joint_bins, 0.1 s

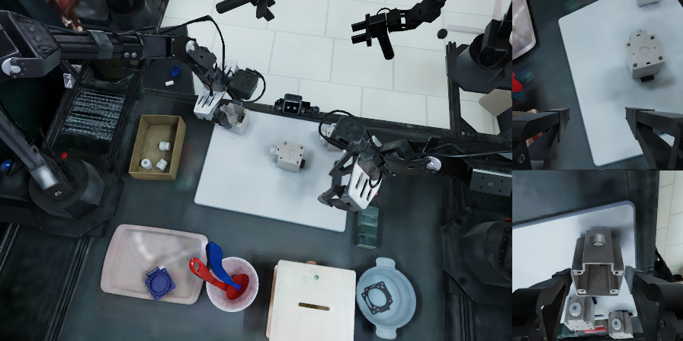R joints 48 12 25 -32 44 86, -243 -141 58, 10 40 -91, -96 27 1, 53. L joints -17 -9 38 24 28 -12, -71 91 135, 1 -58 -81, -92 32 -24, 60. Camera 153 -24 769, -34 -5 -94, -15 99 0

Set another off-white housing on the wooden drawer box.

128 129 127 129 129 127 167 124 141 120 136 119 100 255
